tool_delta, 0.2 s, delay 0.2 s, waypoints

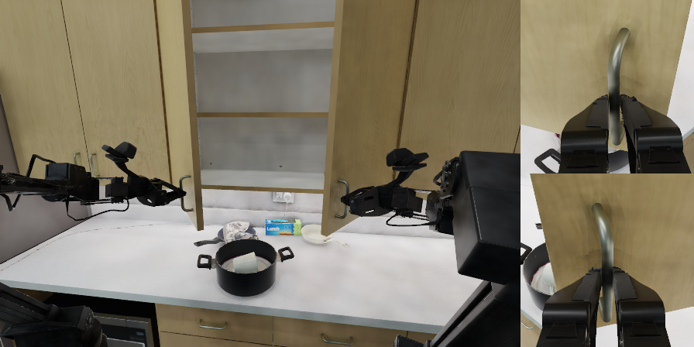R 222 213 589, -46 20 87, 88 -1 47, 5. L -218 209 633, 69 21 70, 71 2 -71, 8. Camera 644, 0 24 97, 100 0 0

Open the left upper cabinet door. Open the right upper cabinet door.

R485524443504493501496 L482471443498498500496
